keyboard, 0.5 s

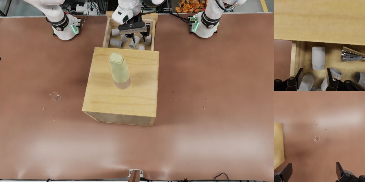R -585 544 326, 3 100 -5, -100 4 9, 89. L -2 726 547, 19 97 -14, -98 19 3, 52. Camera 1046, -2 94 34, 100 2 0

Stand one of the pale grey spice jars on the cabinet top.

L> a5 w5 k1
